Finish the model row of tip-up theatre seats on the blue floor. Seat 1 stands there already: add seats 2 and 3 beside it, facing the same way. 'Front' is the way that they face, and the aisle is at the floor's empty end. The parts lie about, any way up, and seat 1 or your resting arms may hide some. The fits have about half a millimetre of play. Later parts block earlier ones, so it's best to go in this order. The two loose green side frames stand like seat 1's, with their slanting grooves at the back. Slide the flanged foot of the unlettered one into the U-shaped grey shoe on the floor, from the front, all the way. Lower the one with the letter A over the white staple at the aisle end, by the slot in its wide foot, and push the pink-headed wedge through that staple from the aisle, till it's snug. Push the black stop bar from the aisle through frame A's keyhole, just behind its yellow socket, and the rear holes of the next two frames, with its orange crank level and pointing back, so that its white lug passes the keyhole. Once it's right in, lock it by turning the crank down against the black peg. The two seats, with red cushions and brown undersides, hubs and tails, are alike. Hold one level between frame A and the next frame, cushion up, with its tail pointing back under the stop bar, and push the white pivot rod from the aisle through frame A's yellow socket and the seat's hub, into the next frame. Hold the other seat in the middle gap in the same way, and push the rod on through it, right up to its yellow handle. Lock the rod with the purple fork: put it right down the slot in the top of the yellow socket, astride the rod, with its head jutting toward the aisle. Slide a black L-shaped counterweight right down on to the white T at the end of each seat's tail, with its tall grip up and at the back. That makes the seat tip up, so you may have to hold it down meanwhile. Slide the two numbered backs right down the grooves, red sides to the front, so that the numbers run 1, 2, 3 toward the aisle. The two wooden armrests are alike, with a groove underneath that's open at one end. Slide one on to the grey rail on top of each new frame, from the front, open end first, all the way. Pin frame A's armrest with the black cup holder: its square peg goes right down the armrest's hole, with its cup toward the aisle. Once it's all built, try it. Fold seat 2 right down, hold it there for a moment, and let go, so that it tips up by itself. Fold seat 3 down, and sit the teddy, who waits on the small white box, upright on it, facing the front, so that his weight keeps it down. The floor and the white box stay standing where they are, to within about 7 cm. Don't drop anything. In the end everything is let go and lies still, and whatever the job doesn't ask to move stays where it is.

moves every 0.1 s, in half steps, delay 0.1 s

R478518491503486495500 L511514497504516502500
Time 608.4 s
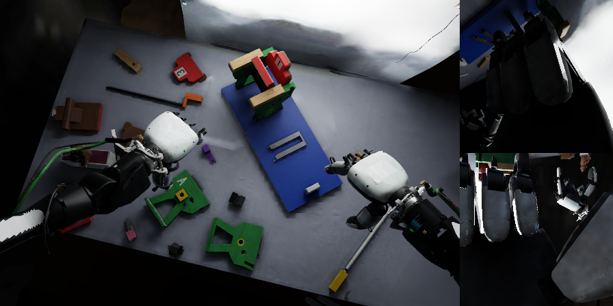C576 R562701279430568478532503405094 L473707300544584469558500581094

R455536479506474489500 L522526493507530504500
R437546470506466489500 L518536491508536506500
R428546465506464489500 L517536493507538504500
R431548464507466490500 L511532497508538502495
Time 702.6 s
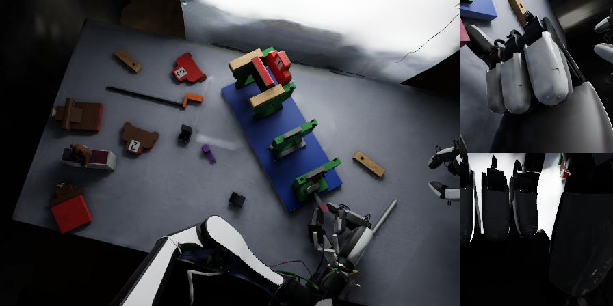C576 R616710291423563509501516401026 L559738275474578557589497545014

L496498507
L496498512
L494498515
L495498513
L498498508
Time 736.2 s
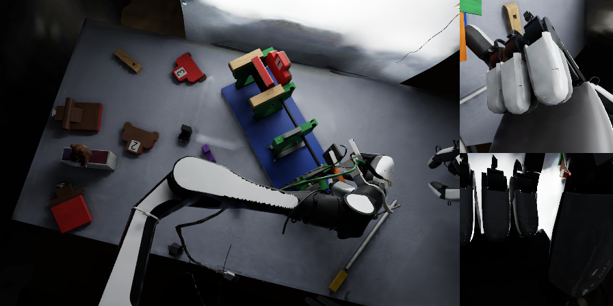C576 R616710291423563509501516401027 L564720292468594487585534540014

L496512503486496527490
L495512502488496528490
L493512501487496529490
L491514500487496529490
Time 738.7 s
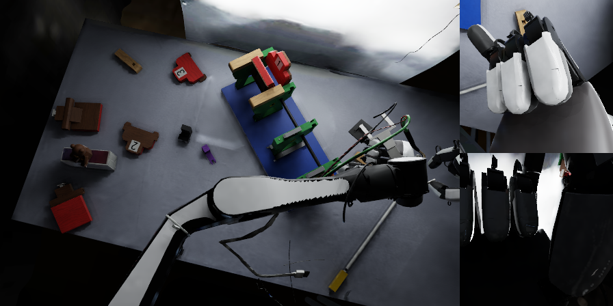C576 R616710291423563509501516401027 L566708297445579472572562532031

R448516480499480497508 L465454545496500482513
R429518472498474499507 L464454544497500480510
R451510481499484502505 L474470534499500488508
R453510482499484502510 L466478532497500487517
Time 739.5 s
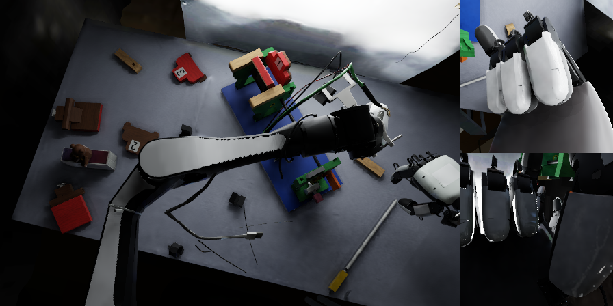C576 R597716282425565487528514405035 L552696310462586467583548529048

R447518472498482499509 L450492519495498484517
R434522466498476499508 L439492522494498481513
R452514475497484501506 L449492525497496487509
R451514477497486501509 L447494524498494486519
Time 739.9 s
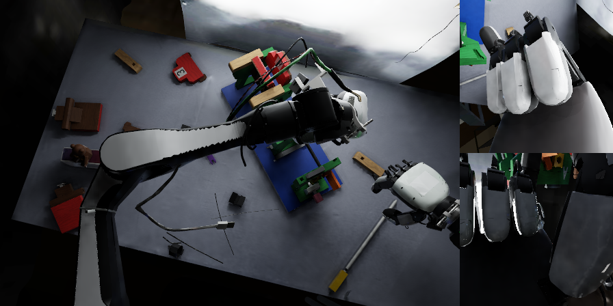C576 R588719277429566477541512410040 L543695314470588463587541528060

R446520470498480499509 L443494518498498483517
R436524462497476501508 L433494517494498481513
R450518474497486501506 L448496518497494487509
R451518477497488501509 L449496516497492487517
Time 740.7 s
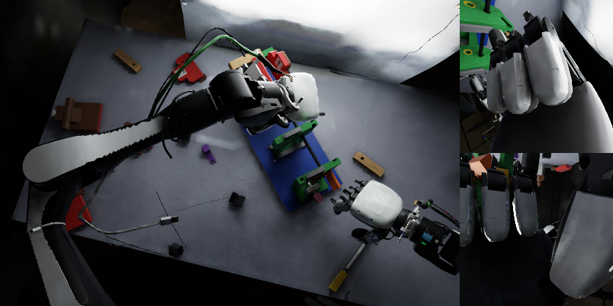C576 R569727266439568459562509422048 L522694319490590458592524531083

R440522476499482497508 L443498502498494483507
R431526473499480497507 L429498502498492481506
R444518478497486501506 L444500507499492488505
R442514486497486501509 L444498505499490488500
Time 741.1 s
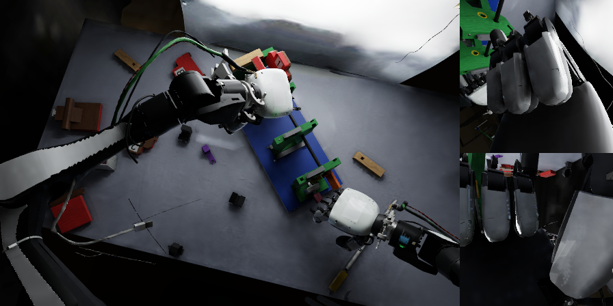C576 R559732262446569452571507430052 L511694320501590457593515534086

R436516489499482497508 L443496497498490486500
R424518490501482498507 L429496497499488484500
R440512489499486502505 L444498503501490489500
R437508495499486502509 L471500503500494496500
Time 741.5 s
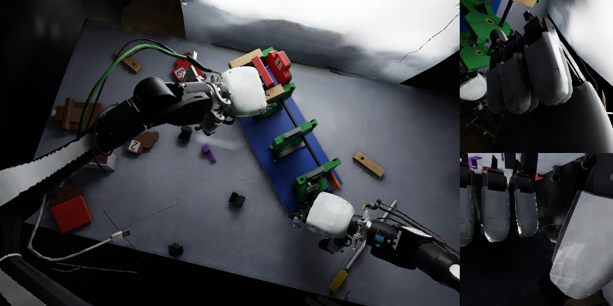C576 R548735260452570447578506438057 L501693320511590457592507539086

R431510503501482498509
R420508506502480496507 L504500497
R441506501500486500506
R439500504502488501509
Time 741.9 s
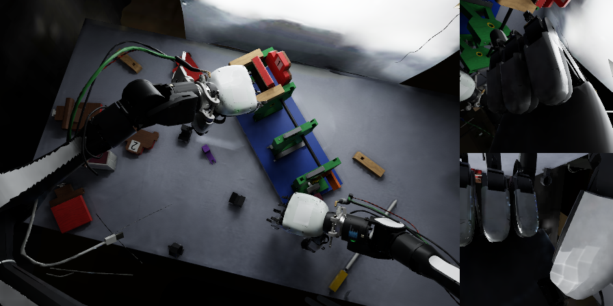C576 R537737261460571442585504447061 L499693320513590457591506540086

R433500508504484497509
R419498512505482498507
R438496506504486502505
R437496508506486501508
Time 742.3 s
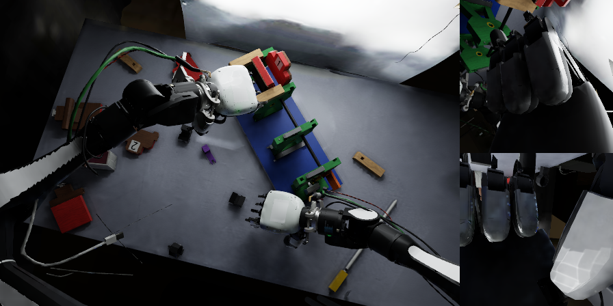C576 R525737262467573440590504456066 L499693320513590457591506540086

R434496515510486498508
R420494519509484500507
R442494508505488503506
R443496514508490502508
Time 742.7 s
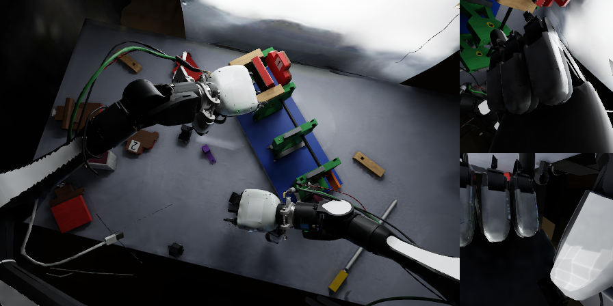C576 R513736264474576441594506465069 L499693320513590457591506540086

R439496522512490499508
R425492531513488500507
R443492515507490504505
R443494518510490503508
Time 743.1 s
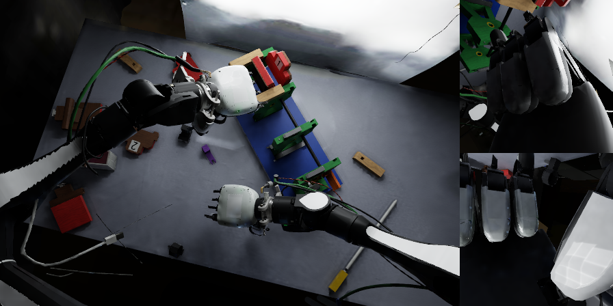C576 R503735269478580445596507472074 L499693320513590457591506540086

R441496528512488502507
R429492537517488502506
R446492522510492503505
R445494519510490503508
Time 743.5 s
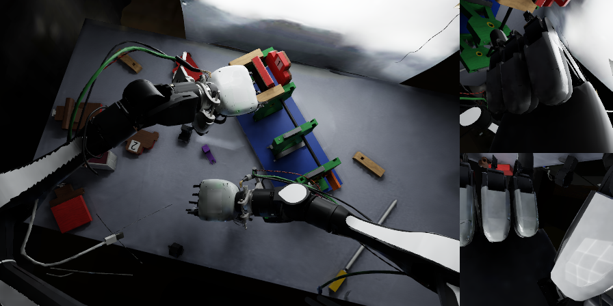C576 R492734274481585451597510480077 L499693320513590457591506540086

R439496527514488503508
R429496537517488502506
R446496522510490503505
R445496519512490502508
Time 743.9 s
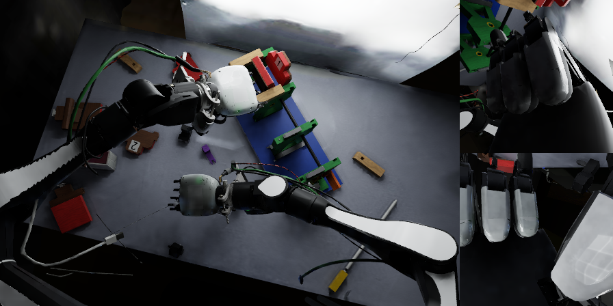C576 R482733279483589457598513488081 L499693320513590457591506540086

R438496524517488502507
R427494532520488501506
R445492519512490502505
R443492515512490502506
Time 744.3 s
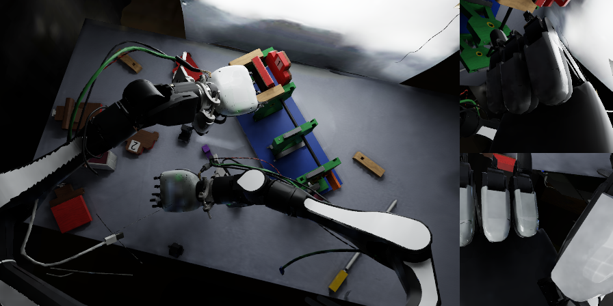C576 R472732284485593466599514496085 L499693320513590457591506540086

R434492518520488501505
R425492524524486501505
R445490510512490502500
R445490505512492502500
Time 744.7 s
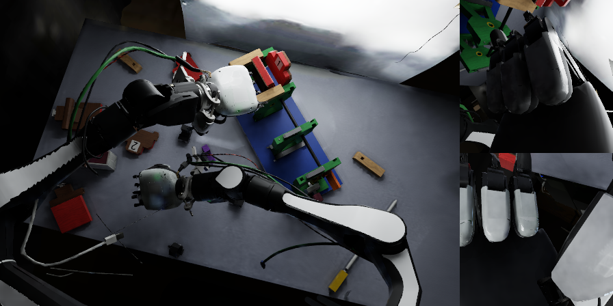C576 R461731288487596477599515505087 L499693320513590457591506540086

R435488512520488501500
R431488516522488500500
R421482509524488501500
R419484505526488502500
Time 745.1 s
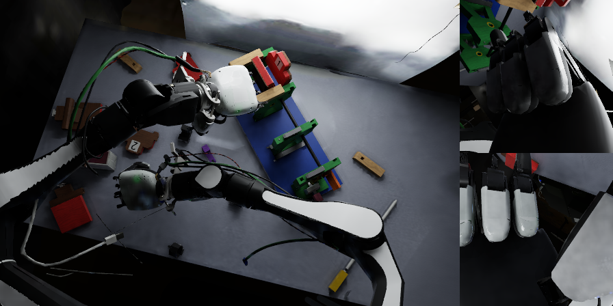C576 R450729291488599489598513514087 L499693320513590457591506540086

R423486501522488500500
R424484499522488500500
R421480500524486501500
R427482498522488500500
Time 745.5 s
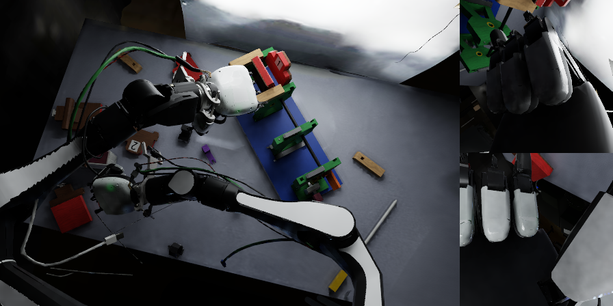C576 R437726293488599506596510525088 L499693320513590457591506540086

R426482495524488501500
R427482494524488501500
R433484490520490501500
R456488493512494502500
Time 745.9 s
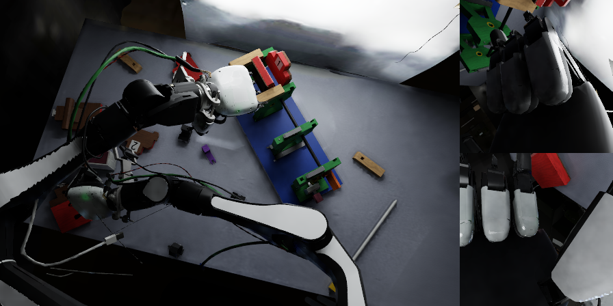C576 R424723292487597521594505534088 L499693320513590457591506540086

R464490495511494501500
R468490497512494499500
R470490498512496499500
R471490494509496500500
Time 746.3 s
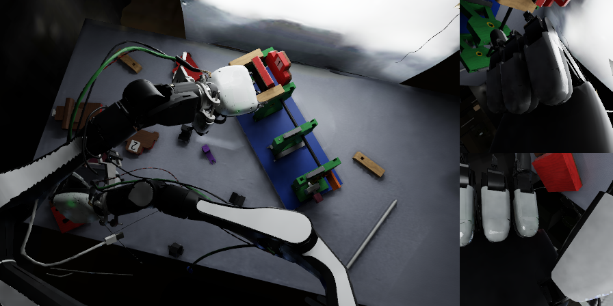C576 R417721292486595529593502538088 L499693320513590457591506540086

R474492493506496501500
R479492496506496501500
R483494498507498499500
R483494498505498498500
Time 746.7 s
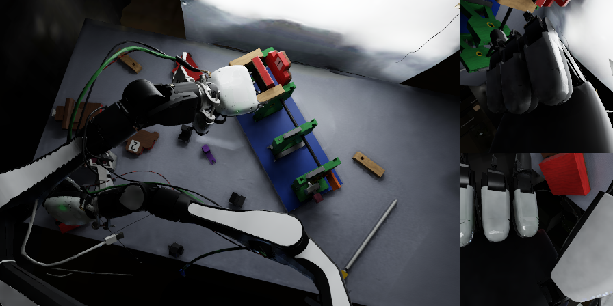C576 R413720291485593533592500540088 L499693320513590457591506540086

R482494495504496500500
R486494497
R494496499
hold
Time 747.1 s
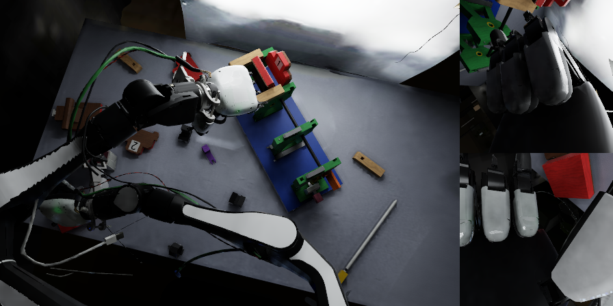C576 R411719291485592536591499541088 L499693320513590457591506540086

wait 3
R487516477
R477532454501502503500
R474536446
R471540438
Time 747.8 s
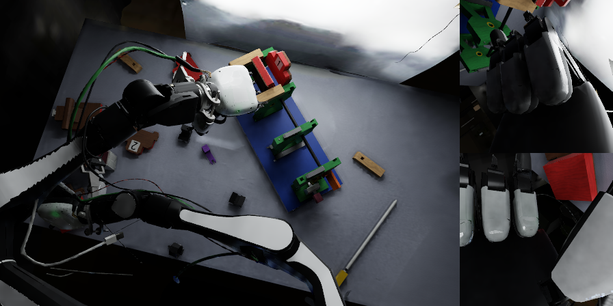C576 R409722288485592537592499540088 L499693320513590457591506540086

R468538441499500502500
R475528453
R481532463
R486534475
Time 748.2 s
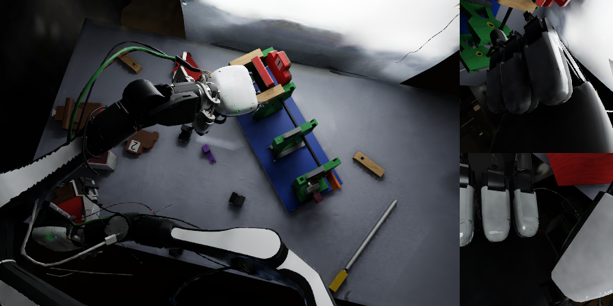C576 R403729277483592537591500541088 L499693320513590457591506540086

R490534481
R494526486499502502500
R496522491
R500524496
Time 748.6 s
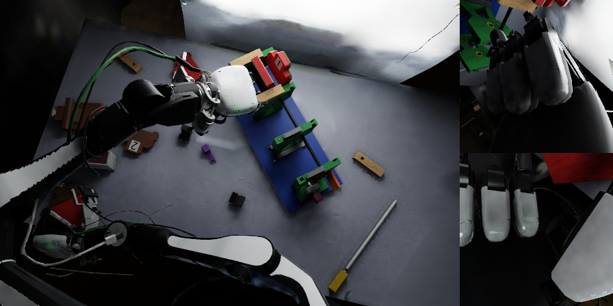C576 R402734274482591537591501541088 L499693320513590457591506540086

R501524498
R503522499
R499518497
R499516497
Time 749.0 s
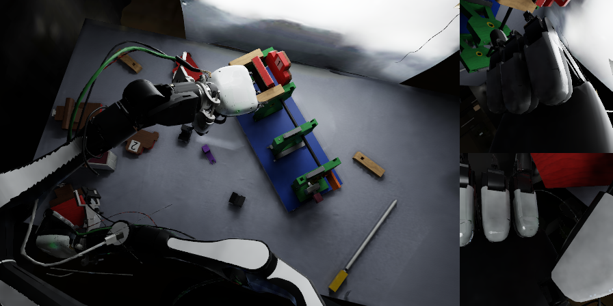C576 R402738275483591537592501540088 L499693320513590457591506540086

R499514497498500499496
R501514498
R501510498500500500460
R501506498500500500460
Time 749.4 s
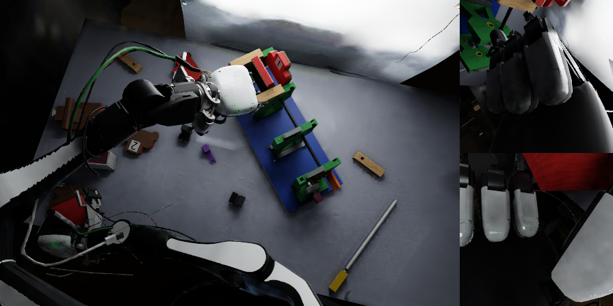C576 R402740275483591537592501540082 L499693320513590457591506540086

R500502496498500499460
R500502496498500499460
R499502497500500500460
R501502498500500500460
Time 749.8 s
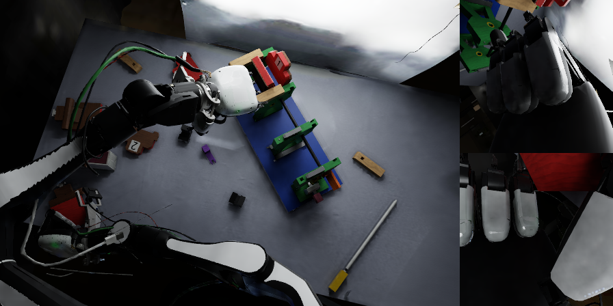C576 R402740275483591537592501540074 L499693320513590457591506540086

R500502496
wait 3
R502478501
R504454502
R530454500501508503490
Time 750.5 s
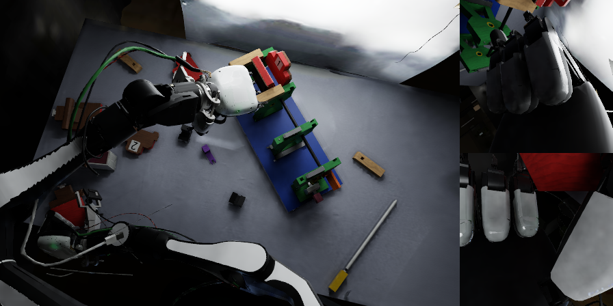C576 R402739273484592535592501539074 L499693320513590457591506540086

R557460507503516506490
R556480509502514505490
R563496505501516503490
R571498505501520503490
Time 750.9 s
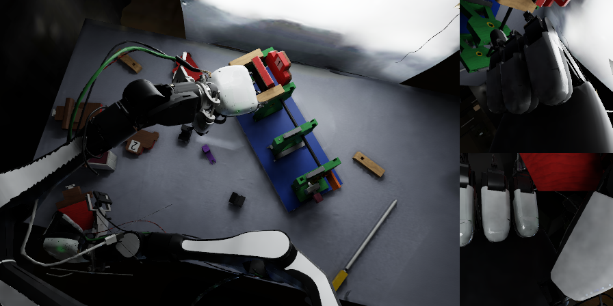C576 R410734272485592535595503532074 L499693320513590457591506540086

R572496501500518504490
R574494509501520503490
R578492518502522501490
R575490521503520499490
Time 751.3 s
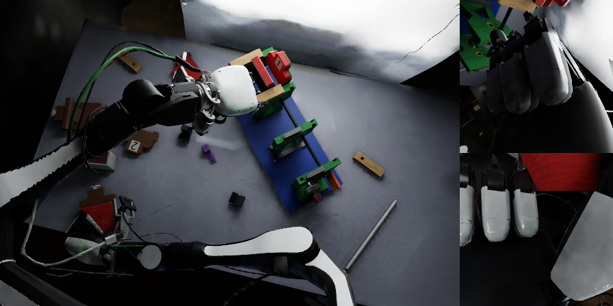C576 R423735272488593536598505519074 L499693320513590457591506540087

R575490530503518499490
R574490536501520498490
R570490539504520497490
R567490544504518497490
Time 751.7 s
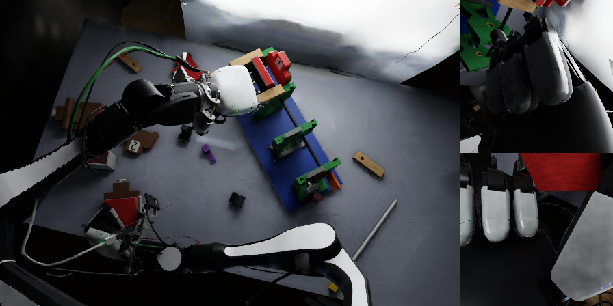C576 R437735276494593536600504506074 L499693320513590457591506540087

R567488544504518497490
R566490546504518497490
R567486548505518498490
R568484551505518498490
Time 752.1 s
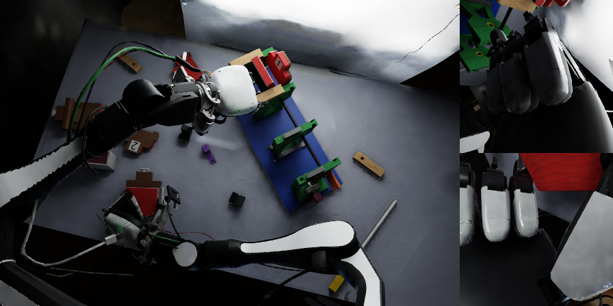C576 R449734282500593537600503494074 L499693320513590457591506540087

R565484549505518498490
R564484547507518499490
R558486539507516499490
R551488533505514498490
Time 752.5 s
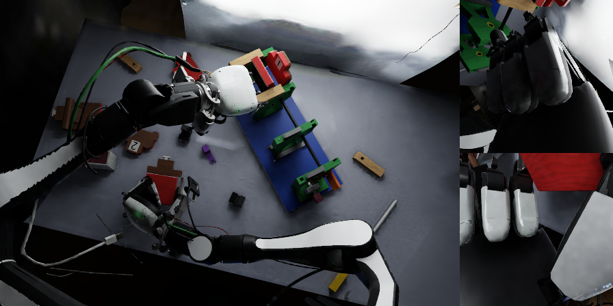C576 R460733290505592538598502483074 L499693320513590457591506540087

R541490526503510499490
R527492518503506499490
R516500513
R506508510
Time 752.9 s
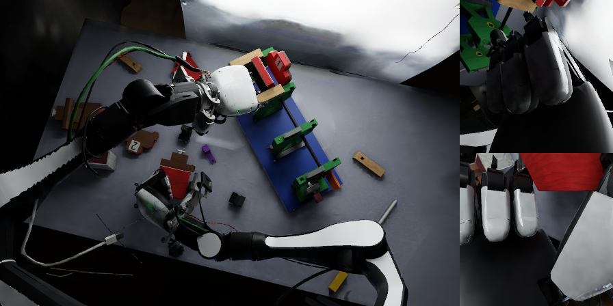C576 R466732293507592539597502477074 L499693320513590457591506540087

R503512508
R505514507
R501510507
R499508506
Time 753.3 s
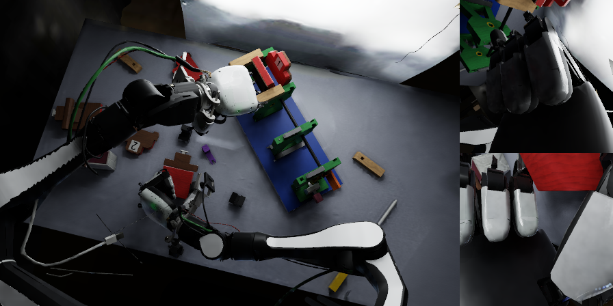C576 R468736294508592539597502476074 L499693320513590457591506540087

R499508506
R499504506
R499498506
R497494505
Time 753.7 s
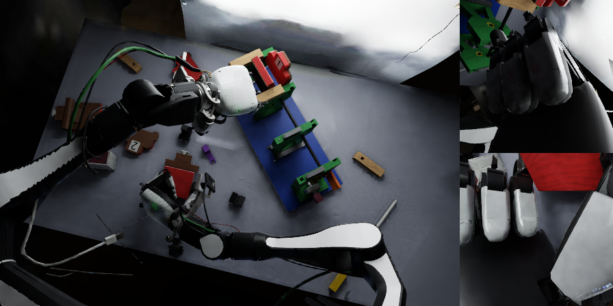C576 R468738294508592539597501476074 L499693320513590457591506540087

R497492505
R497492505
R497492505
R498494504
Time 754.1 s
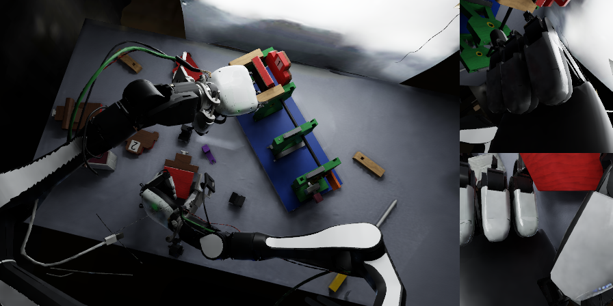C576 R468738294508592539597502477074 L499693320513590457591506540087

hold
hold
hold
R499506502498502499490
R499510502
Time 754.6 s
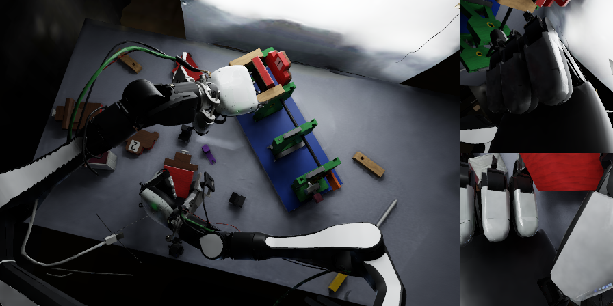C576 R468738294508592539597501477074 L499693320513590457591506540087

R498514504496500498490
R499516502
R501510503
R500504500
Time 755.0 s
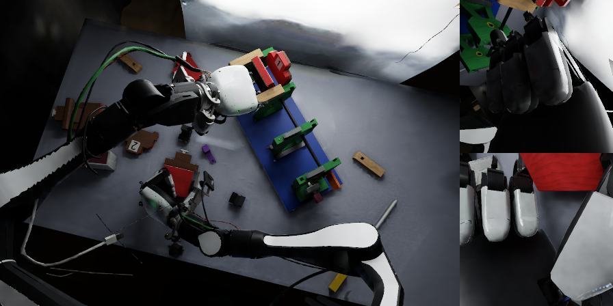C576 R468739295509592538597500476074 L499693320513590457591506540087

hold
hold
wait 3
R501502498497500501523
R501502498497500501523
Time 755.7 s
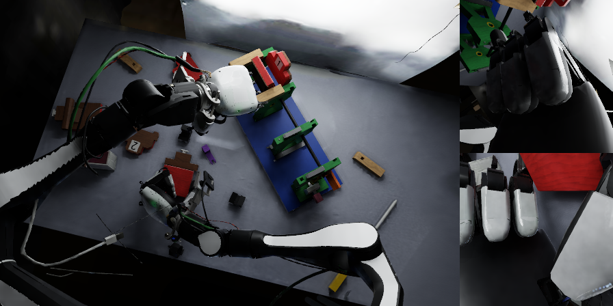C576 R468740295509592538597500476074 L499693320513590457591506540087

R502502501500500500520
R502500501500500500511
R502502501500500500508
R502502501500500500506
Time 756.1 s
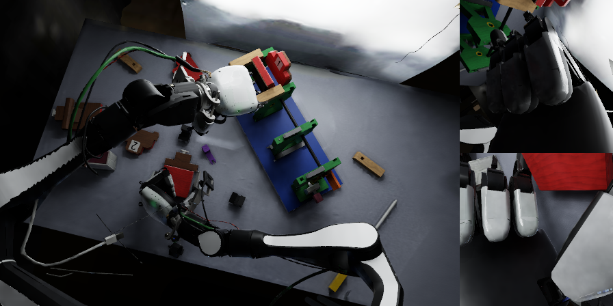C576 R467740295509592538597501477087 L499693320513590457591506540087

R500502500500500500505
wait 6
R503494499 L495526502515500506500
R503490499 L487554503530498511500
R500468491 L479570496534502513500
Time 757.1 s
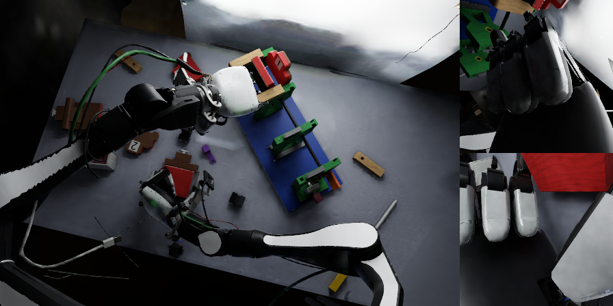C576 R468739295509592538597500477089 L499696322511593465591505541087

R497446487 L476568494535506511500
R492458462497496501500 L467562499535508507500
R492484437493494501500 L462558500533512506500
R494504443491494500500 L470538500521508504500
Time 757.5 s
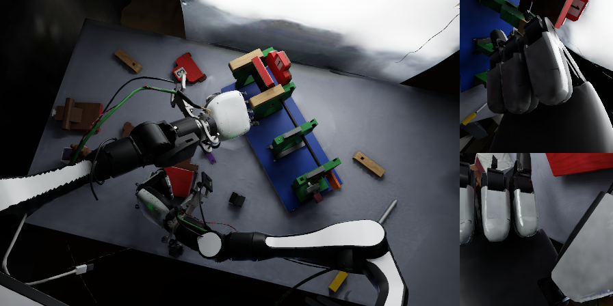C576 R467732291509592538597500477089 L493710322502599488592502538087

R499512441490492502496 L470526502515512501500
R506514436488490501500 L465522507518516500500
R513516428487490500500 L450530510522516505500
R508512450491494500500 L464520508512508502500
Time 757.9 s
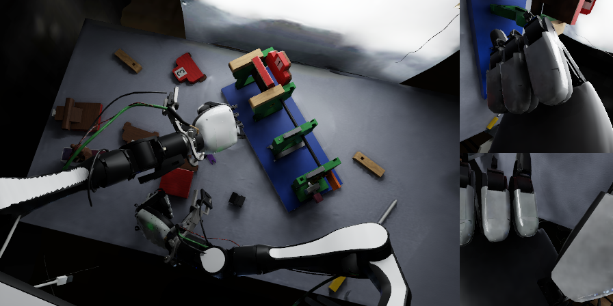C576 R467735279507595531599499483089 L487716322500600501596499529087

R528494463490494502493 L467514503509510500500
R550480465486494502493 L461512505513518500500
R569476466484494501495 L449520503514520503500
R576480479485496499492 L448518500512520504500
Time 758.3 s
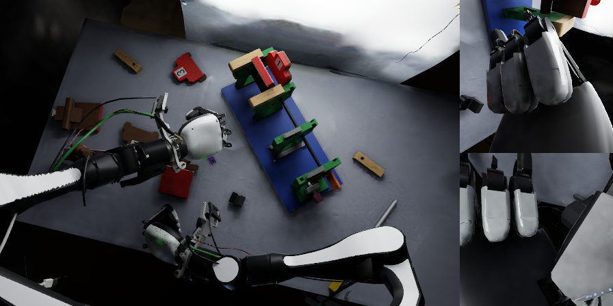C576 R472734270505597522599498488084 L480720322500600509598498519087

R580484490486496497493 L454512494510522503500
R585486497486498497495 L455510490511524501500
R560490502492500498500 L468506497506514501500
R561494504493500496492 L472508485504514500500
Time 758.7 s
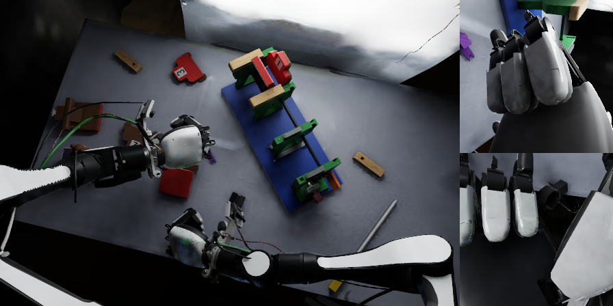C576 R486732267505599512600496491077 L472723320500599516600499504087

R568498499490500497492 L474508473507520499500
R580496498488500498494 L468514461505524503500
R563498505493502496500 L479510476502516501500
R562502503494504499492 L481508472500516500500
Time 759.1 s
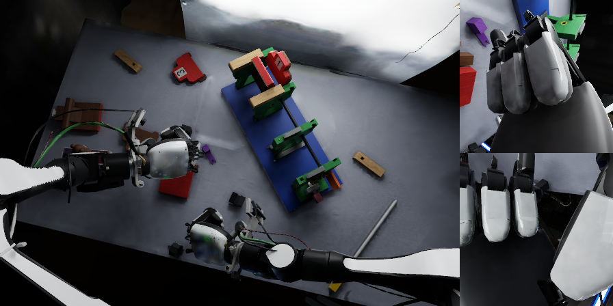C576 R498732267506600505600494492070 L466725315502598519600500491087

R568504495491502500493 L479508462503520499500
R580504490490502502495 L474514450504524500500
R564504497495504502500 L483512464502516501500
R564504497496508503492 L492506485498506499500
